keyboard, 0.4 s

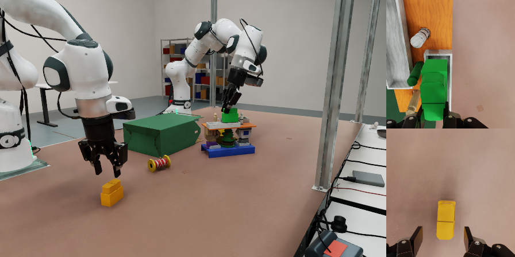R -241 303 714, 5 99 15, 95 0 -32, 59. L 136 198 1131, -32 94 -10, 28 -1 -96, 26. Camera 397, 0 24 97, 100 0 0

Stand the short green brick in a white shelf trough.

L> d2 f5 s1 x26
